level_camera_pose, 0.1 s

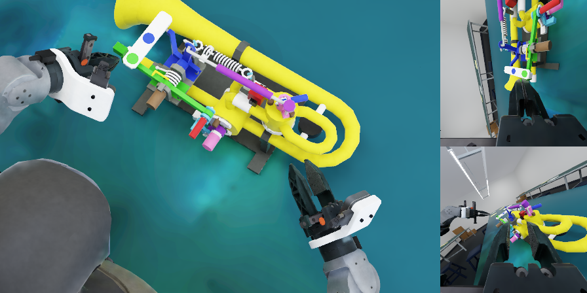R 114 764 259, -38 -15 91, 77 49 40, 26. L -156 736 414, 60 60 53, -35 79 -51, 0. Camera 949, 0 93 36, 100 0 0
R529691315462485591577549540026 L461684353560560553465579449000

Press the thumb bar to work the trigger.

L463686357547575547463565433000
